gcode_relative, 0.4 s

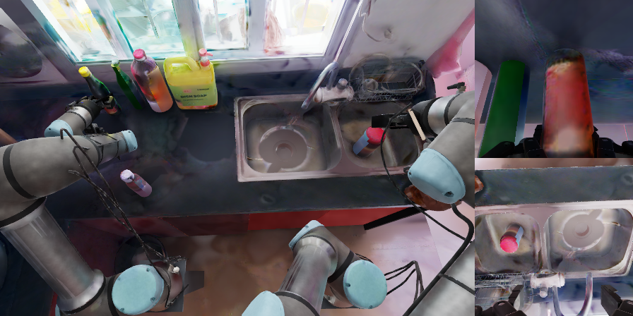R 373 -360 412, 46 2 -89, 1 100 3, 87. L 698 560 129, 86 -6 -50, 7 100 -2, 52. Camera 38 22 987, 40 1 -92, -2 -100 -2

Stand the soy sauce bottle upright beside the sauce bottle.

T2 G91 G1 X-0.2 Y-0.4 Z0.3 A0.0 B0.0 C0.0 S12.9
